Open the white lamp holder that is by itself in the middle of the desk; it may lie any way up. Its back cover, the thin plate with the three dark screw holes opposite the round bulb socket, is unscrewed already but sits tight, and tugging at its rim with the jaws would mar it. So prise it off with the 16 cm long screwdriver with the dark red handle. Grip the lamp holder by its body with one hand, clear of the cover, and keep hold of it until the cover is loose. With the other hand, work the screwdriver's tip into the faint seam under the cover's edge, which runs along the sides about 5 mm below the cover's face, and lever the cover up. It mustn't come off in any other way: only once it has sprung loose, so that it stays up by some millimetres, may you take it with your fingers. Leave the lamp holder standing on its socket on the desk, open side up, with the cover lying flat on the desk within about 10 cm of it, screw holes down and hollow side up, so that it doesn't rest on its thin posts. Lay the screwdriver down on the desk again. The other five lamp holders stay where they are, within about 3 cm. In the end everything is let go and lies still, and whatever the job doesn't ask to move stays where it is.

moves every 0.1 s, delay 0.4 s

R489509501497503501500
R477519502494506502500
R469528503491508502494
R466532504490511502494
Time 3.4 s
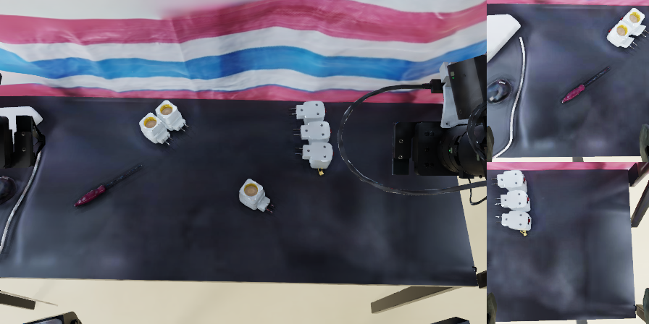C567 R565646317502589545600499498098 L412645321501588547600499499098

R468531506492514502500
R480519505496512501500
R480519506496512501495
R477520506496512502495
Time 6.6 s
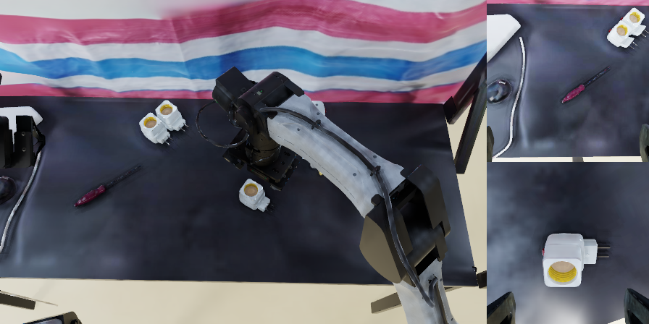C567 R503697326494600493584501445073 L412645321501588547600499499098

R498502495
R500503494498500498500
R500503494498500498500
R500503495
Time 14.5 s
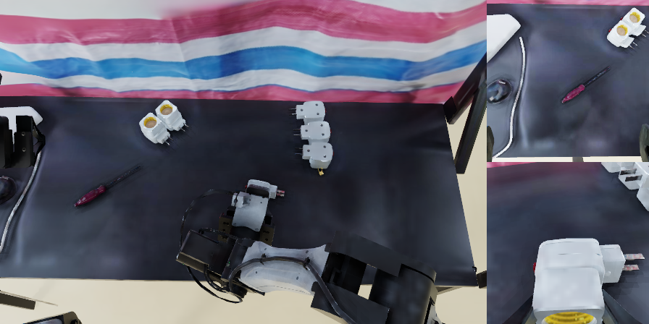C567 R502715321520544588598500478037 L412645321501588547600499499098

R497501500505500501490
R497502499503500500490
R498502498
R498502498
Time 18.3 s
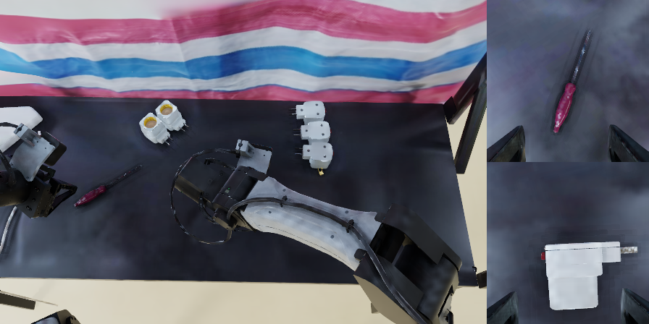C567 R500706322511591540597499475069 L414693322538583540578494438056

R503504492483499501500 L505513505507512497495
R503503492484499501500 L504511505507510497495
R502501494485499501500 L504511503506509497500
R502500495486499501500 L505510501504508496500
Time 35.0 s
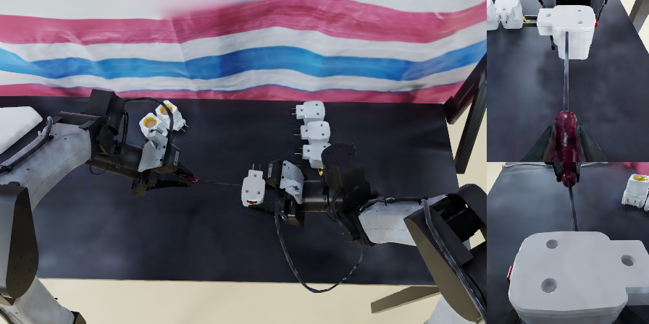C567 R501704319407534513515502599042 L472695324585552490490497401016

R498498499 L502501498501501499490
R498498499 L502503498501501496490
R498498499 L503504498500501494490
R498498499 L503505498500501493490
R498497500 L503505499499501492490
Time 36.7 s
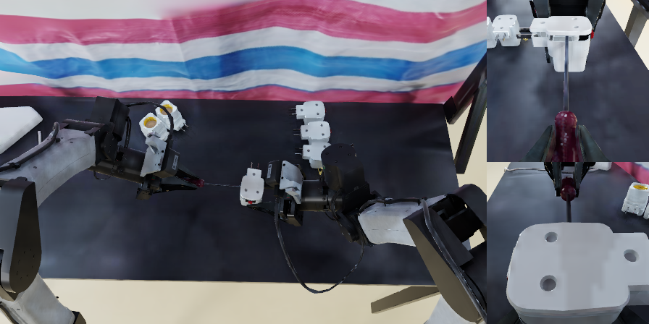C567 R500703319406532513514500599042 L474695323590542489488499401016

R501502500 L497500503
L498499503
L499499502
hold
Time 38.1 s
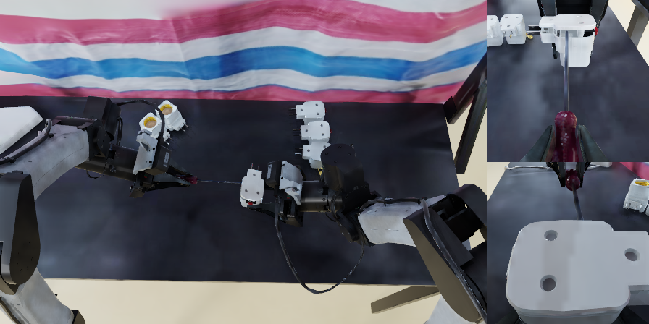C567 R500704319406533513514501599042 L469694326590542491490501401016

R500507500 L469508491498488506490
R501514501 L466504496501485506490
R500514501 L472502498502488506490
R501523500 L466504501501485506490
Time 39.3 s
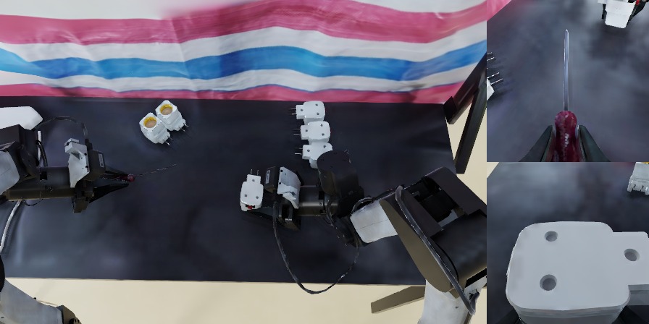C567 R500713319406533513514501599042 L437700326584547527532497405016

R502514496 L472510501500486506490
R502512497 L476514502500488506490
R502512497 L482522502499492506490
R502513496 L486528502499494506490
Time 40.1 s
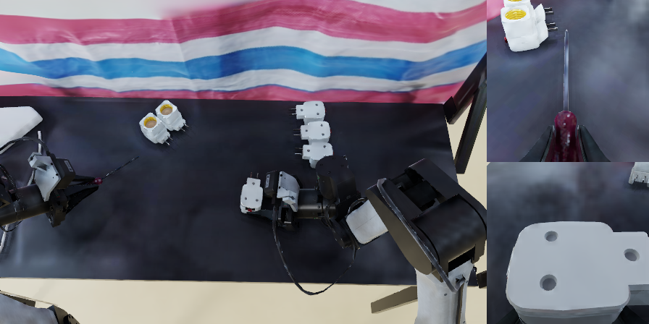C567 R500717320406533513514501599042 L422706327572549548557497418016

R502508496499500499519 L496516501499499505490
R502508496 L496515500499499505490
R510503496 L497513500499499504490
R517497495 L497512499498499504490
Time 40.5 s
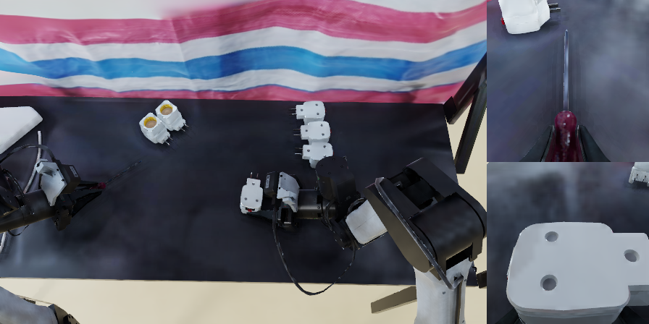C567 R500718320406532513514500599061 L422713327572550549558496418016

R522490493496502497500 L498510498498499504490
R524481494495503495500 L498508498498499504490
R515471496493507494500 L498507498498499503490
R508468497490511491500 L498507498497499503490
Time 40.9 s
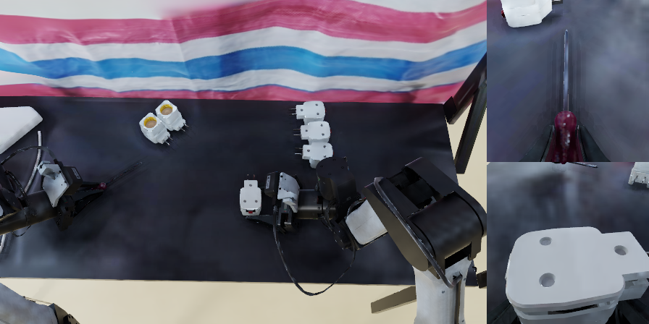C567 R501718319406532513514500599062 L422715327571550549558498418016

R505474497485515488500 L498507498497499503525
R504481496481518486500 L498506498497499503525
R502489497479520485500 L499505498498500502520
R500493500479522484500 L499503499
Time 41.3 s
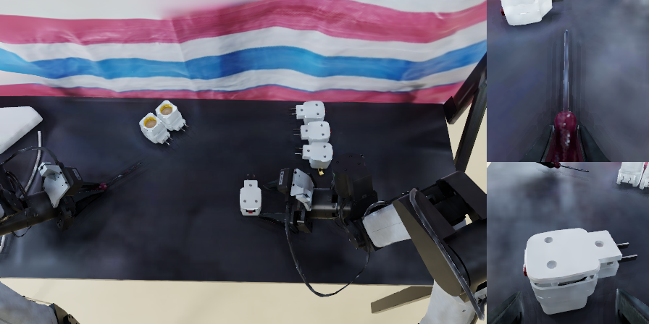C567 R507708320408535519521502598062 L421716327571550550558499418016

R501498502479523484500 L500492500499500501506
R503501502480523484500 L500481500499500502506
R506501503481524485500 L500466500499500502512
R506499502483523486500 L499455502500500503510
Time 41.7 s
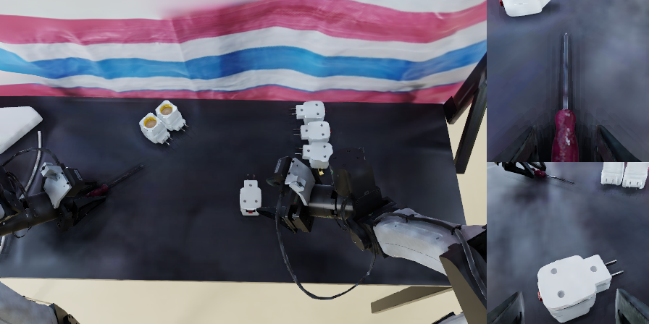C567 R506701318416548526536513592062 L421717327570553549558498419039

R506497502488518489500 L499461503500500502505
R505495502489517490500 L501467501498500501506
R505494502490517490500 L503473498496501500506
R502492502492515492500 L503475498497501501500
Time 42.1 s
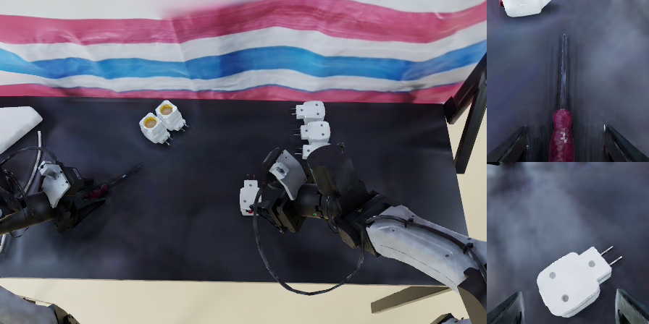C567 R505702318429564530555523580062 L420711327568555549559499419054

R502492501490516491500 L502479500
R503494501488518489500 L502485499
R501495501486520487500 L502489500
R502499499485521486500 L501489502
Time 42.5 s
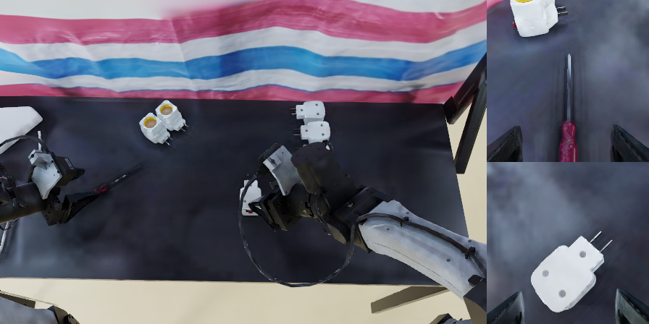C567 R505701318439573532568526569062 L420704327567557548559498419060

R505502497484522484500 L501489503
R508503495483522484500 L500489503
R508501496483522484500 L500490503
R509501495484522484500 L500493502
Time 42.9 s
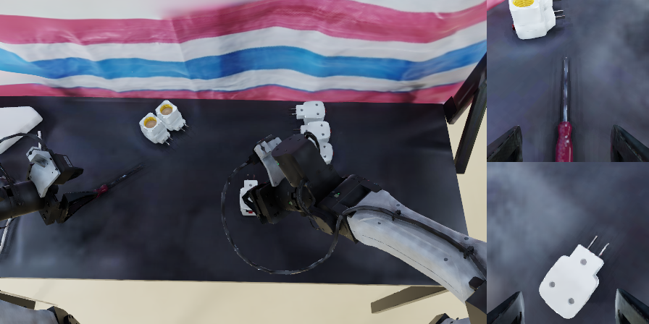C567 R502698319450581531579527555062 L420703326567558547559497420060

R509501494484522483500 L501497501
R509501492484522483500
R510499491484522483500
R511499491484521482500
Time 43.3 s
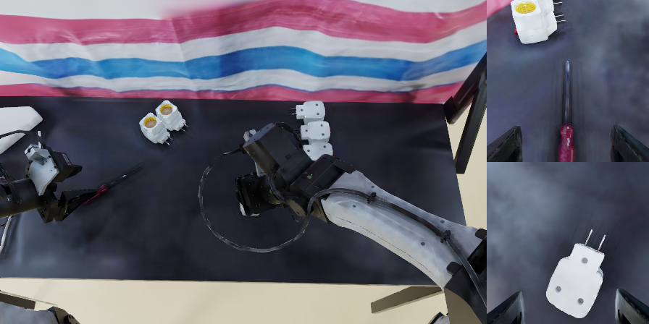C567 R501698320465590526591525534062 L420701327566558548559499419060

R512498490483521482500
R512498489483521482500
R513499487484519483500
R514498486486517483500
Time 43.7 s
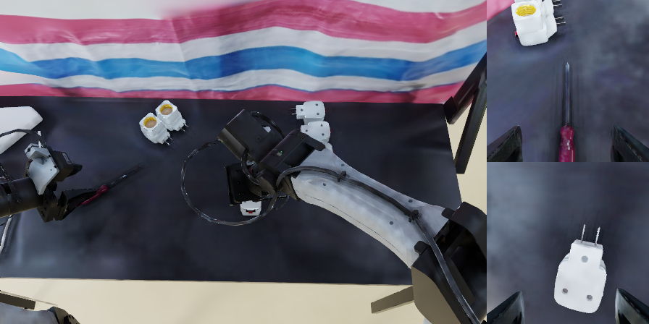C567 R499698321480597516598518512062 L420700327567558547559499419060

R515498485490511487500
R514497486493506490500
R513497487495503492500
R510496490497502494500
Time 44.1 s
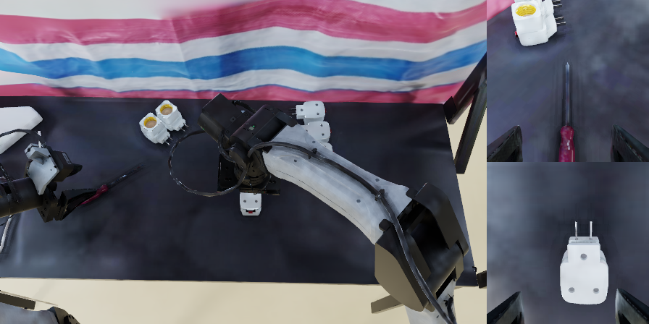C567 R498698321492600505599508492062 L420700327567558547559499419060

R507497493498501495500
R506497494499500495500
R505497495499500496500
R504498497
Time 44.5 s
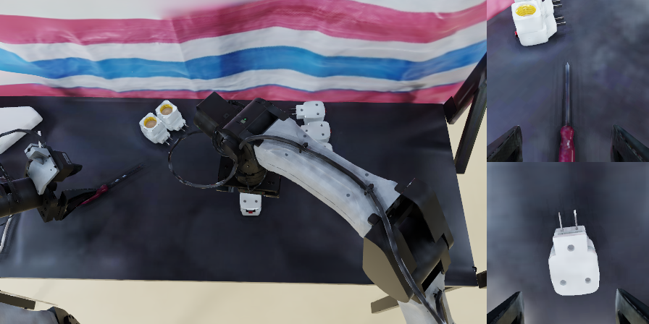C567 R499698320497600500599503487062 L420700327567558547559499419060

R504500499
R503501501
R501501502
hold
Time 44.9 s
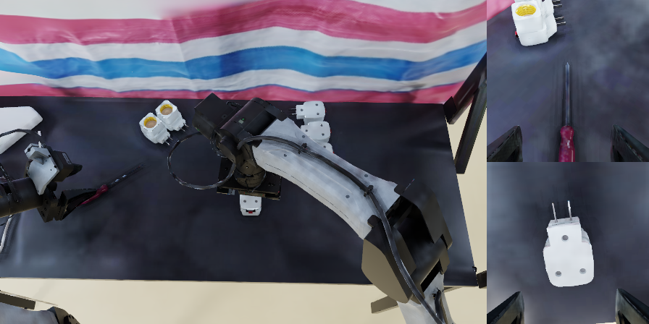C567 R500697318499600499599500487062 L420700327567558547559499419060

hold
hold
hold
R498506501500497501500
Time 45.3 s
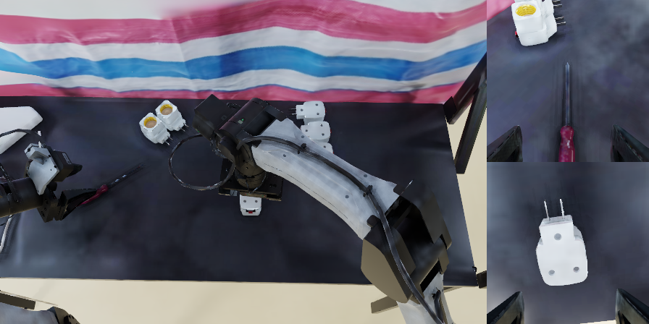C567 R501697318501600499599498486062 L420700327567558547559499419060

R497512502500493501500
R497518501500491501496
R498522500500490501500
R499523499499491500500
R498516499499493501500
R498514499500494501500
R500513498499496501500
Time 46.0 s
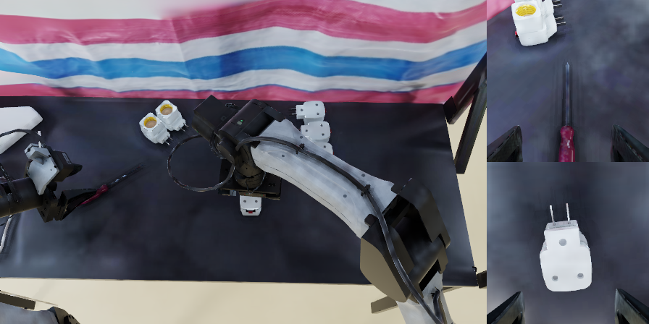C567 R500700318501600499600499491059 L420700327567558547559499419060

R501514497499497500500
R500511497499497500500
R500512497
R501513497
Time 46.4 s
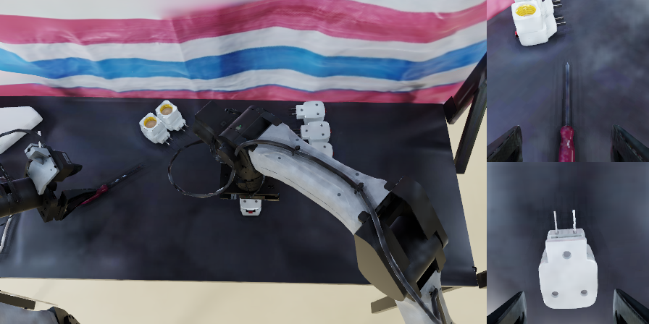C567 R500704319501600499600499495059 L420700327567558547559499419060

R502513496
R502510496
R502508496
R501507496
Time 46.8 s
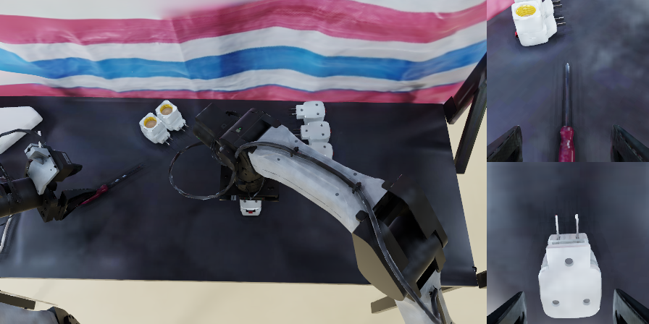C567 R500705319500600500600500495059 L420700327567558547559499419060

R502506496
R502507496
R502505496
R500503498
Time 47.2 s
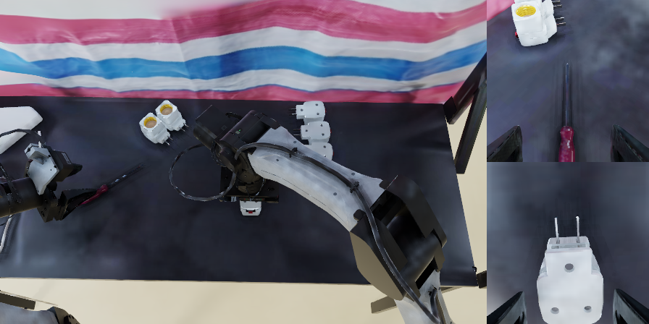C567 R500706319500600500600500495059 L420700327567558547559499419060

R499501498
hold
hold
R499500499499500501495
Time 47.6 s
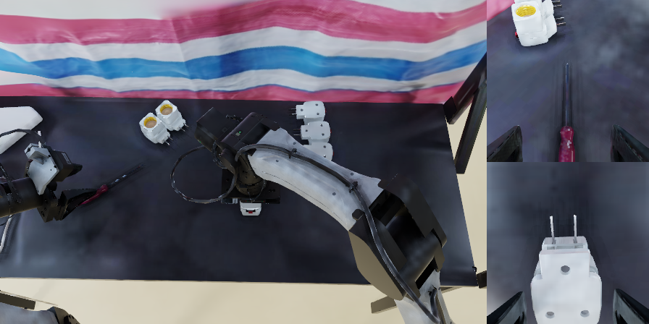C567 R500708318501600499600499497059 L420700327567558547559499419060

R500500499499500501495
R500500499500500500492
R500500500500500500492
R500499500500501500492
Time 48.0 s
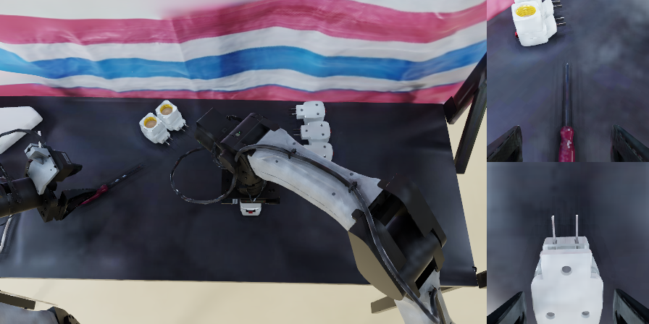C567 R500708318501600499600499498056 L420700327567558547559499419060

R500499500500501500492
R500499501500501500492
R500499501500500500492
R500499501500500500492
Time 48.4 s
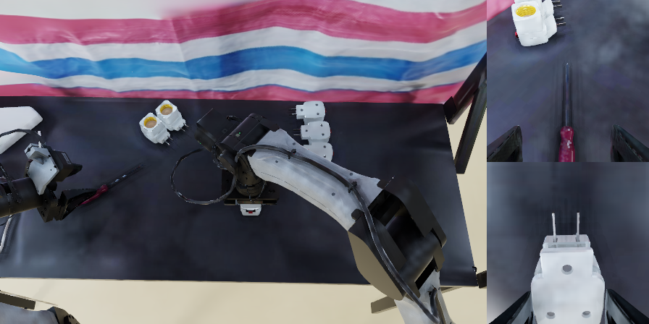C567 R500708318500600498600500498046 L420700327567558547559499419060

R499499501500501500495
R499499501501501501495
R499499501501500501506
hold
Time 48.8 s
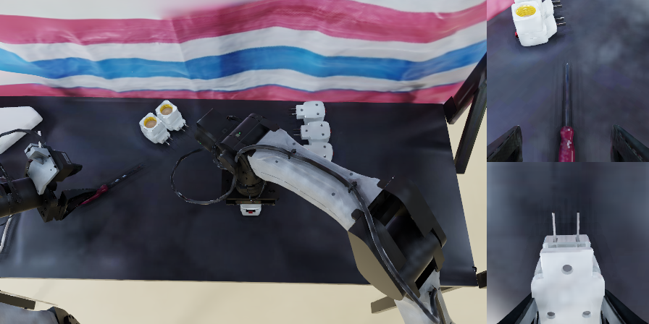C567 R500708318500600498600500498041 L420700327567558547559499419060

hold
hold
R500496500 L506499505502500499500
R500492500 L512498509503501498500
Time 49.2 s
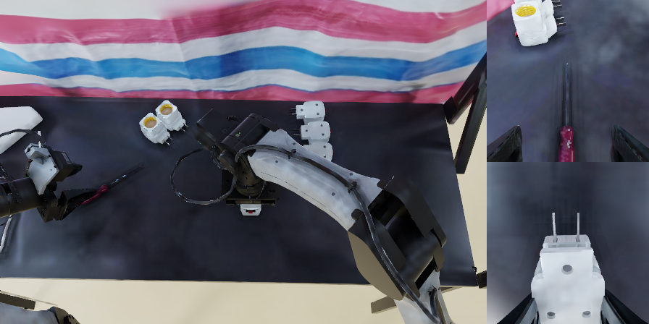C567 R500708318500600498600500498041 L420700327567558547559499419060

R501483500 L520496516506502496506
R501474501 L523492522509501496506
R500470503501500508500 L524489525510501495506
R500470503500501516500 L525487526511501495500
R502470502500500522500 L525484527511502494500
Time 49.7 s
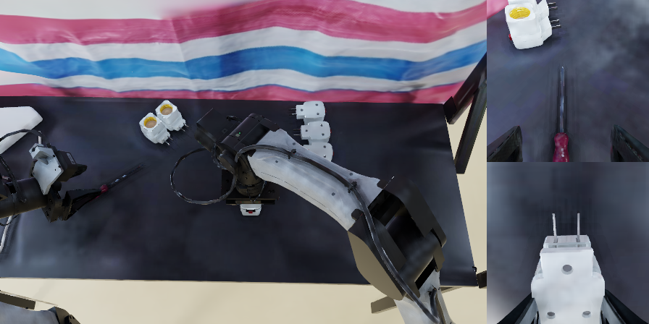C567 R500708318500600498600500498041 L424701327569556546557497418063

R501468506501500526500 L526484525511502493500
R496467509502499529500 L527482523511503492506
R492469508503498530500 L528483520510503492506
R491470507503498531500 L529483518510504492506
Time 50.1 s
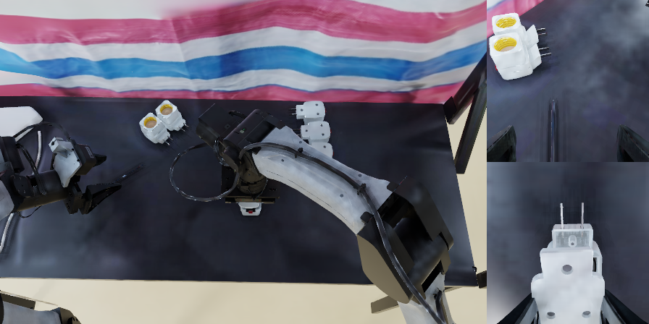C567 R501703317492600496600508497041 L434700332574549546554498416068

R491469507503498531500 L529483516509505492500
R490467508504497532500 L529484514508506491500
R489466509504497532500 L530485513508506491500
R489468507505497532500 L530486510507506491505
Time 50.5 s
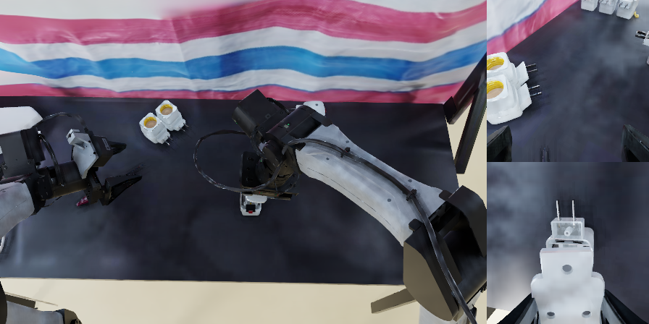C567 R503697318469595497595531494041 L445696335580539545549499413075

R489470507505497533500 L530486508507507491505
R490471506505497533500 L529484507507507491500
R489470507506497533500 L529484505507507492500
R489468508506498534500 L529484502506508492500
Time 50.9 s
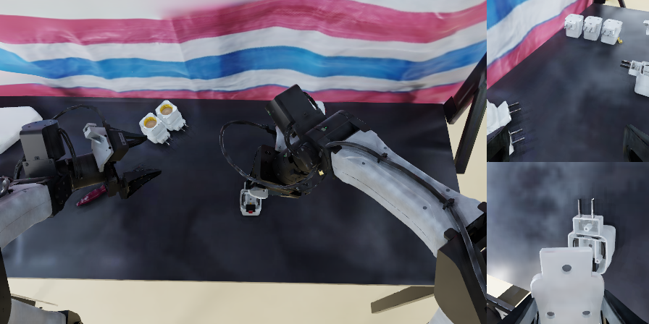C567 R503692319445584497584554492041 L456692336587530539541498409079

R489467507506498534500 L529484501506508492500
R490465507507499534500 L528486500505508492500
R491464508507499534500 L527486499505508492500
R492462508508499535500 L526486497505508493500
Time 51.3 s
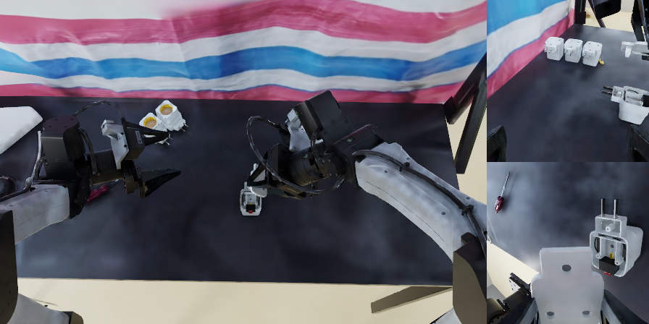C567 R503691319426567498567574491041 L466689335593521531532497405081

R493460508508498535500 L526485495505508493500
R494460508509498535500 L525485494505509493500
R495461508509498533500 L524486494505508493500
R496468506508498525500 L516489498505505495500
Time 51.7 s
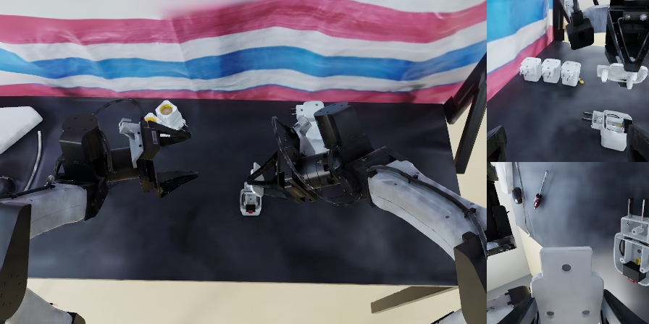C567 R502690320411545500545589489041 L476686333597513520521495402081

R498469505508498521500 L513489500506504495500
R499469504509498518500 L511489501506503496500
R501475503508498515500 L512491501505503496500
R502481501507499512500 L512491501505503496500
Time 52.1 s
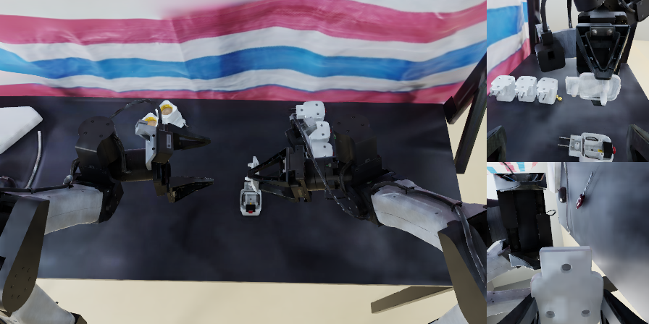C567 R501686321402520502520597488041 L483683328599507509509493401081

R503483501507499509500 L508493504505501497500
R503485500507499507500 L507493506506500497500
R503487500506500505500 L506492506506500497500
R503491501505500504500 L508492505506500497500
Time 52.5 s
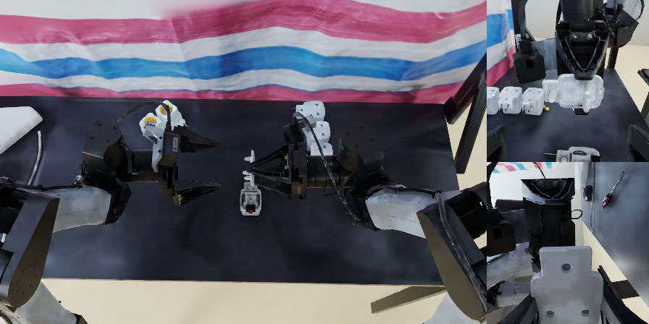C567 R500682322400507502507599491041 L487681325600504502503493400081

R503493501504500503500 L509492505506501497500
R503495501503500502500 L507492507506500497500
R502497500 L505493509506499498500
L502494510506497498500
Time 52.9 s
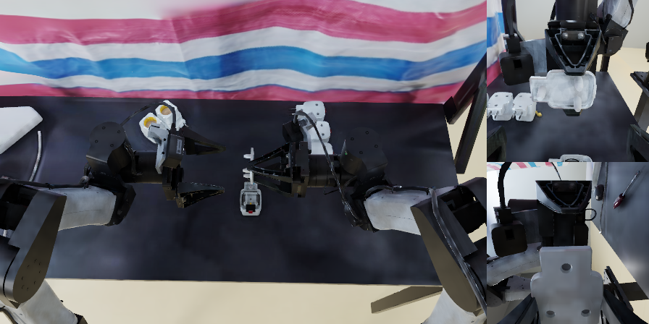C567 R500679322400503502503600494041 L488681324600502499499493400081

L502494510506497498500
L502494510505497498500
L502495510505497499500
L502496509504497499500
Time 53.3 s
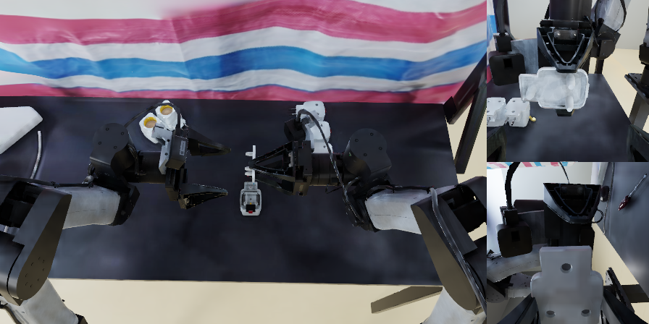C567 R501678322400501502501600497041 L490680323600501497497493400081

L501497507503497499500
L500500505502497500500
L500501503
L500500502
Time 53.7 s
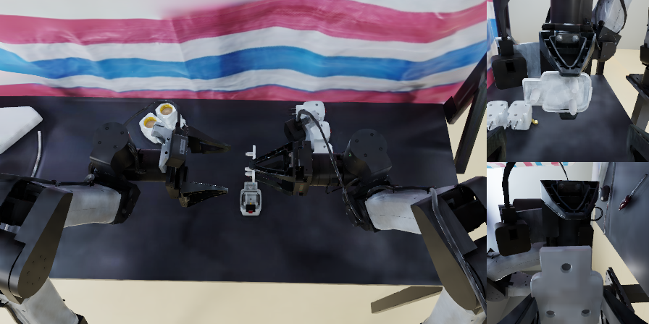C567 R501678322400501501501600497041 L490679324600500496497496400081

hold
hold
hold
hold
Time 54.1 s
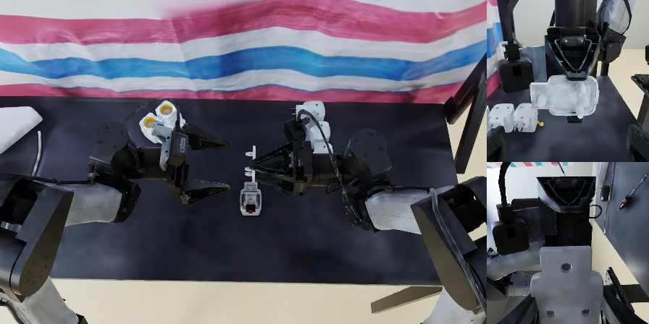C567 R501678322400501501501600497041 L490679325600500499499498400081

hold
hold
hold
L500498499
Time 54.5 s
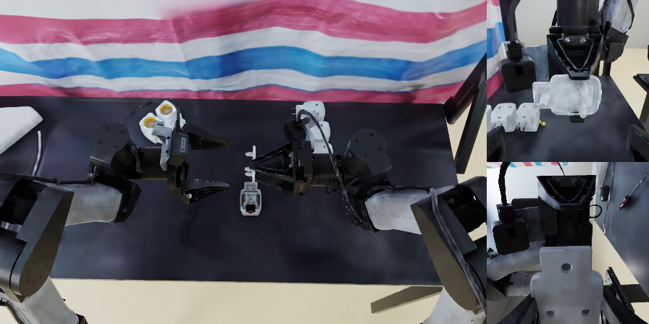C567 R501678322400501501501600497041 L490679325600500499499497400081

L500498499
L500498499
L506497500501501499500
L512496500501501498500
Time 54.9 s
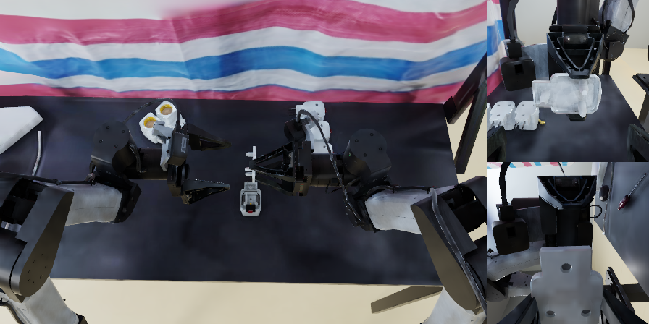C567 R501678322400501501501600496041 L490679325600501499499496400081

L517495501502501497500
L518496503501500497500
L516499505500499497500
L513503506499498498495
L510504506499498499495
